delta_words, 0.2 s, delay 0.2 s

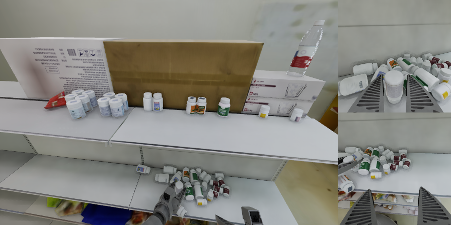R 282 725 292, -1 74 67, 100 2 -1, 119. L 63 784 477, 44 37 82, 88 0 -47, 61. Base. Camera 855, 0 50 86, 100 0 0

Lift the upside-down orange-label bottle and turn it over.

R right 0 L left 2 away 2 ccw 1 close 40
